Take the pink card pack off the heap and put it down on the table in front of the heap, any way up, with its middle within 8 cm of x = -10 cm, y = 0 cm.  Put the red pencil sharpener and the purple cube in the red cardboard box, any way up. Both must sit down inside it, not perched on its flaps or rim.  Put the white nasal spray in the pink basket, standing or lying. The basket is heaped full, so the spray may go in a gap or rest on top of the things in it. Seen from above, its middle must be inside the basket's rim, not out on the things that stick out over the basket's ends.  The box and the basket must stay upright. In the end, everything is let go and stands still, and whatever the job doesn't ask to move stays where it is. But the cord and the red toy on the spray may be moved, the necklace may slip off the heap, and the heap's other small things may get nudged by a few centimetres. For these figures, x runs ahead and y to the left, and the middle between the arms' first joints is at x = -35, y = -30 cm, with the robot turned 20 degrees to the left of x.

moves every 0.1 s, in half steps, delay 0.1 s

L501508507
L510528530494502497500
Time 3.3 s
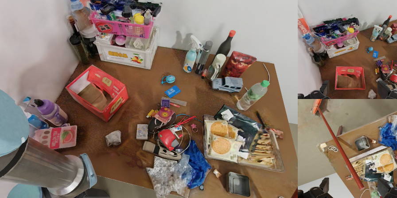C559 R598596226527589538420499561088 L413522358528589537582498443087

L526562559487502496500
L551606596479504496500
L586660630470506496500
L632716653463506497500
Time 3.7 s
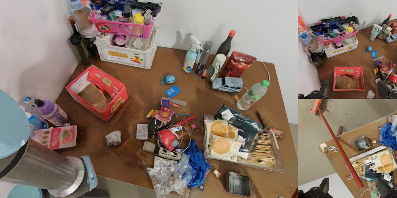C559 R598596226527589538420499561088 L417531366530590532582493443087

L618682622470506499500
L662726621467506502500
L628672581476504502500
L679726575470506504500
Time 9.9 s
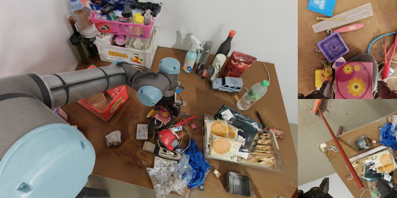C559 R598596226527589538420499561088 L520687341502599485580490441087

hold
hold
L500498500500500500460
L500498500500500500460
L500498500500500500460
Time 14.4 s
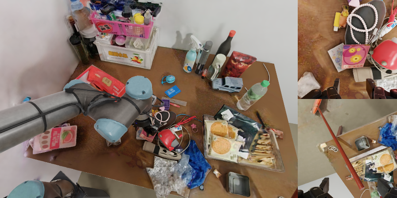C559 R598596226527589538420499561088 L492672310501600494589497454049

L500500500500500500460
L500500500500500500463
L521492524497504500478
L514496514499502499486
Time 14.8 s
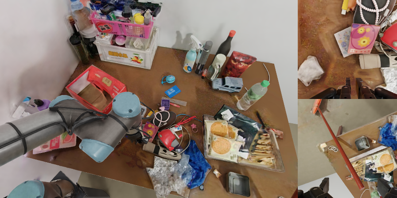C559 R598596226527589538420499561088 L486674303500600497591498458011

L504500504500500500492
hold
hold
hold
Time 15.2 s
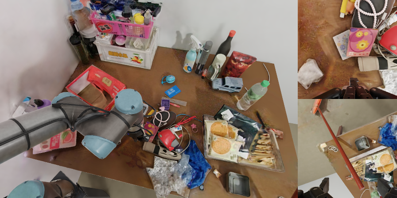C559 R598596226527589538420499561088 L487674304500600496590498457000

L507510504511502497540
L514520508523502494540
L517522508527504493540
L521528513534504491540
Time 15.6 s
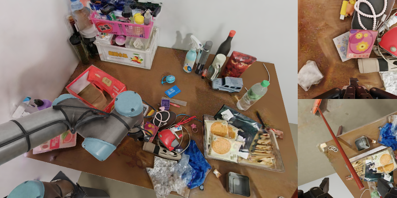C559 R598596226527589538420499561088 L487675305501600500590499457006

L524530515540504488540
L523528514535504490540
L523530514540504488540
L526532514541504490540
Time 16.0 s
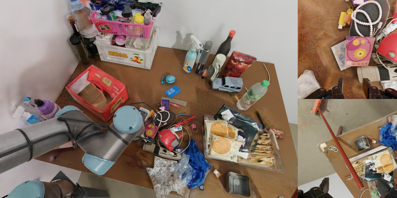C559 R598596226527589538420499561088 L490678307506598517589502455049

L521528513538504490532
L524530513540504488518
L524532513540504488500
L521528513535504490500
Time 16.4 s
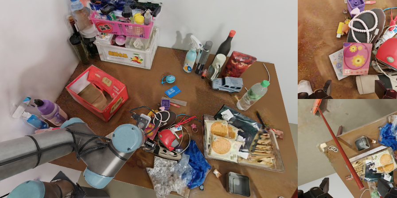C559 R598596226527589538420499561088 L493682309511594533589506454081

L521528513538504490500
L521528513538502490500
L520528514538502490500
L517528514531502491500
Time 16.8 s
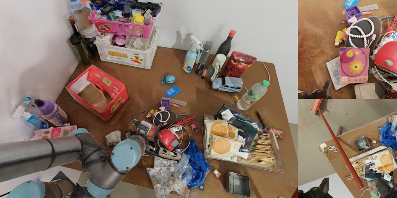C559 R598596226527589538420499561088 L496685311515587548589509454081

L513526513523502494500
L511526511516502496500
L509524511511502497500
L509522511507502499500
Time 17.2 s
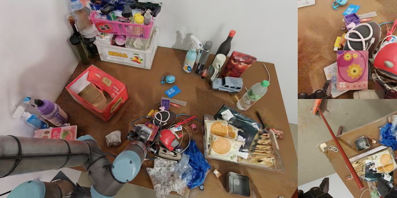C559 R598596226527589538420499561088 L498688312518581555589511455081

L507520510507502499500
L504516507
L504514507
L504514507
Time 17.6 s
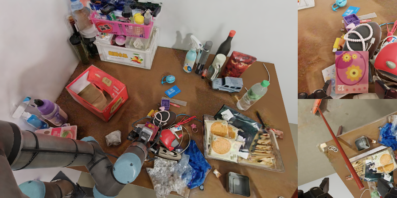C559 R598596226527589538420499561088 L499690314519579558588512455081

L503514506
L504514507
L503512508
L503510508
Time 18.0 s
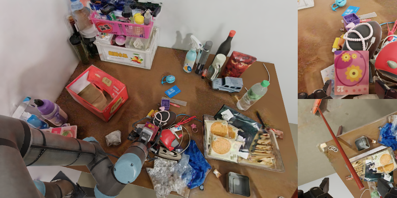C559 R598596226527589538420499561088 L499692314519579558588512455081

L501510507
L503510506
L503508506
L503508506
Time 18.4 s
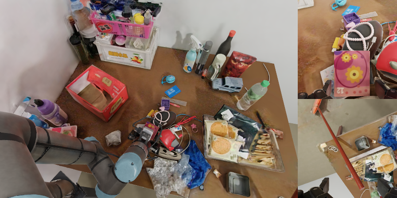C559 R598596226527589538420499561088 L499692315519579558588512455081

L503508506
L503508506
L503508506
L503508506
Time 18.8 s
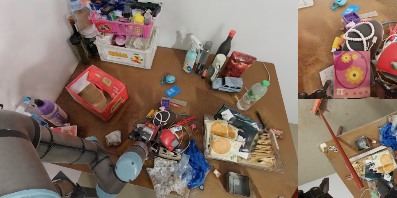C559 R598596226527589538420499561088 L499693316519579558588512455081

L503508506
L503508506
L501508504
L501506504
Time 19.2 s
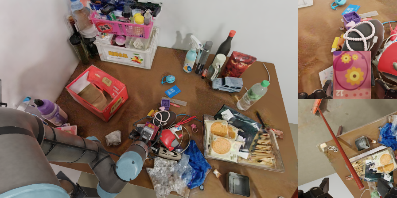C559 R598596226527589538420499561088 L500694316519579558588512455081

L500504503
hold
hold
hold
L501502501499500501460
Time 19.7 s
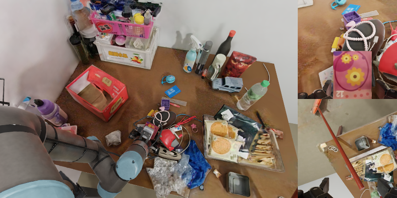C559 R598596226527589538420499561088 L500694317519579558588512455081

L500502500499500501460
L500502500499500501460
hold
L499500501500500500460
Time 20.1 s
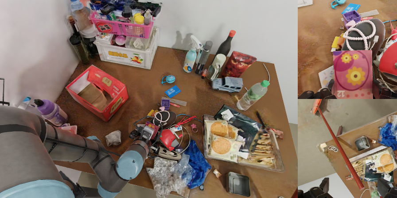C559 R598596226527589538420499561088 L500695317519579558588512455068

L499500501500500500460
L494492497500500500460
L491484492
L487474487497500500490
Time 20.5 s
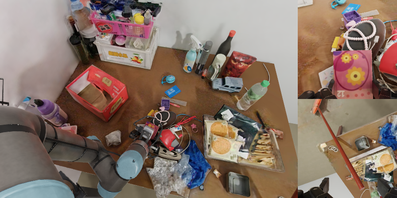C559 R598596226527589538420499561088 L500695317519579558588512455068

L486468483
L484462482494498500490
L483460480493498501490
L484458482489496503490
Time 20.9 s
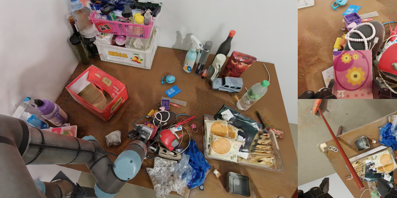C559 R598596226527589538420499561088 L498691315519580557588512455068

L486456483484496504490
L487454485482494504490
L490452487479494504490
L491452489476494504490
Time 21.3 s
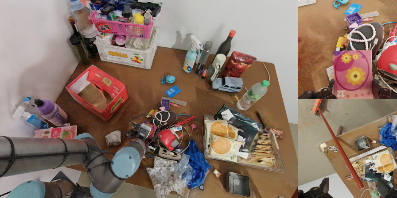C559 R598596226527589538420499561088 L496685313516584552589510456068

L491462492482494504490
L494472494487496501490
L496484496493498501490
L499490499
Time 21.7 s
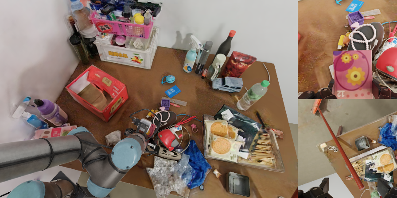C559 R598596226527589538420499561088 L495681312514588546590509457068

L500496500
hold
hold
hold
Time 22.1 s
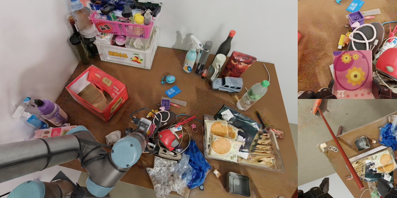C559 R598596226527589538420499561088 L495681312514588545590508457068

L493504490494498500490
L484508482489496503490
L477512475483494503490
L472514469482494504490
L470516465479494504490
L469518463479494504490
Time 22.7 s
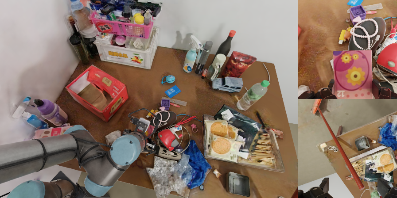C559 R598596226527589538420499561088 L493682309511591539591507458068

L467518462477494506490
L467520462477494506490
L466520461477494506490
L467518462477494506490
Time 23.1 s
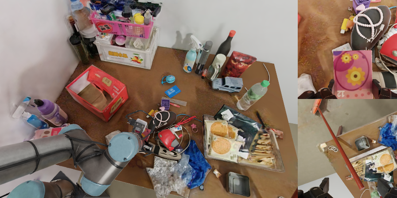C559 R598596226527589538420499561088 L489684306509594532591505459068

L466518461477494506490
L467518462477494506490
L466518461477492506490
L466520461479492504490
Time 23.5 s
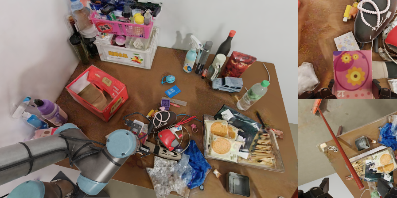C559 R598596226527589538420499561088 L485686301506597522592503461068

L467518462479492504490
L467522462476494504490
L469522463476494504490
L470524465476494504490
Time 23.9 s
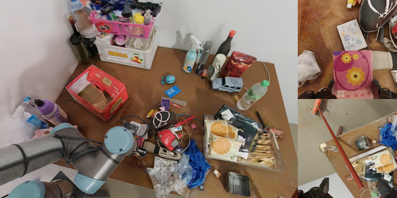C559 R598596226527589538420499561088 L482688297504599515593502464068

L472524466477494506490
L473524468479494504490
L477524475483496503490
L481526479487496504490
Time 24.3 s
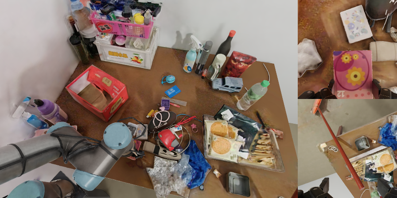C559 R598596226527589538420499561088 L478691293501600505594500466068

L486526483492498503490
L489528486493498501490
L490526487
L491524489
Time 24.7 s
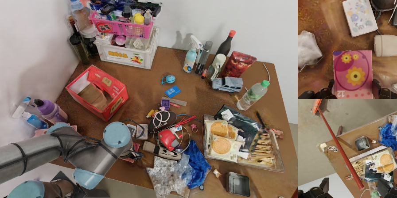C559 R598596226527589538420499561088 L477693291500600501594500467068

L491520492
L494518494
L496518496
L497516497
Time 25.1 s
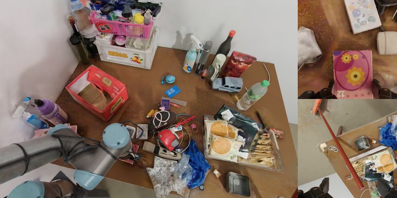C559 R598596226527589538420499561088 L476696290501600500595499467068

L497516497
L497514497
L500514497
L500512497
